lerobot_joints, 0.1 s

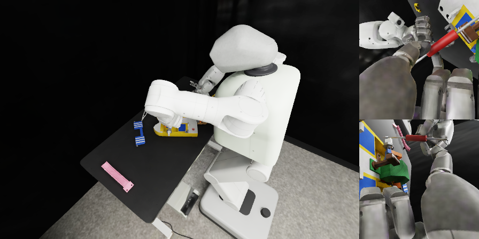R joints 97 -44 -50 83 3 15 16, 395 -101 140, -23 97 -6, -49 -6 87, 92, tips -62 -46 199, -62 -158 197, -24 -79 96, -4 -83 91, 16 -88 80. L joints 115 -25 -62 101 -15 -29 22, 389 -8 180, -25 -76 -59, 95 -8 -31, 10, tips -40 85 192, -41 102 193, -25 76 100, -5 79 94, 14 83 85. Camera -22 656 935, 36 -57 -74, -84 -54 0
{"right_j1.pos": 96.6, "right_j2.pos": -43.6, "right_j3.pos": -50.4, "right_j4.pos": 82.7, "right_j5.pos": 2.5, "right_j6.pos": 14.6, "right_j7.pos": 16.1, "right_grip.pos": 97, "right_thumb_x.pos": -61.9, "right_thumb_y.pos": -45.9, "right_thumb_z.pos": 198.7, "right_index_x.pos": -62.3, "right_index_y.pos": -158.0, "right_index_z.pos": 197.0, "right_middle_x.pos": -23.9, "right_middle_y.pos": -78.6, "right_middle_z.pos": 96.1, "right_ring_x.pos": -4.4, "right_ring_y.pos": -82.7, "right_ring_z.pos": 90.5, "right_little_x.pos": 16.4, "right_little_y.pos": -88.1, "right_little_z.pos": 79.7, "left_j1.pos": 114.6, "left_j2.pos": -24.5, "left_j3.pos": -62.2, "left_j4.pos": 100.6, "left_j5.pos": -15.0, "left_j6.pos": -28.9, "left_j7.pos": 21.6, "left_grip.pos": 11, "left_thumb_x.pos": -39.7, "left_thumb_y.pos": 84.7, "left_thumb_z.pos": 192.5, "left_index_x.pos": -40.7, "left_index_y.pos": 102.4, "left_index_z.pos": 192.6, "left_middle_x.pos": -24.9, "left_middle_y.pos": 76.5, "left_middle_z.pos": 99.5, "left_ring_x.pos": -4.7, "left_ring_y.pos": 78.7, "left_ring_z.pos": 94.2, "left_little_x.pos": 14.1, "left_little_y.pos": 82.5, "left_little_z.pos": 84.6}

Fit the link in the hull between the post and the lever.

{"right_j1.pos": 96.6, "right_j2.pos": -43.7, "right_j3.pos": -50.4, "right_j4.pos": 82.7, "right_j5.pos": 2.5, "right_j6.pos": 14.6, "right_j7.pos": 16.1, "right_grip.pos": 100, "right_thumb_x.pos": -61.7, "right_thumb_y.pos": -46.4, "right_thumb_z.pos": 198.8, "right_index_x.pos": -62.2, "right_index_y.pos": -157.9, "right_index_z.pos": 197.0, "right_middle_x.pos": -23.9, "right_middle_y.pos": -78.6, "right_middle_z.pos": 96.1, "right_ring_x.pos": -4.3, "right_ring_y.pos": -82.5, "right_ring_z.pos": 90.7, "right_little_x.pos": 16.3, "right_little_y.pos": -88.2, "right_little_z.pos": 79.6, "left_j1.pos": 114.4, "left_j2.pos": -22.5, "left_j3.pos": -62.3, "left_j4.pos": 99.6, "left_j5.pos": -17.5, "left_j6.pos": -30.5, "left_j7.pos": 22.8, "left_grip.pos": 0, "left_thumb_x.pos": -39.9, "left_thumb_y.pos": 84.4, "left_thumb_z.pos": 192.6, "left_index_x.pos": -40.7, "left_index_y.pos": 102.4, "left_index_z.pos": 192.6, "left_middle_x.pos": -24.9, "left_middle_y.pos": 76.5, "left_middle_z.pos": 99.5, "left_ring_x.pos": -4.8, "left_ring_y.pos": 78.7, "left_ring_z.pos": 94.1, "left_little_x.pos": 14.1, "left_little_y.pos": 82.5, "left_little_z.pos": 84.6}
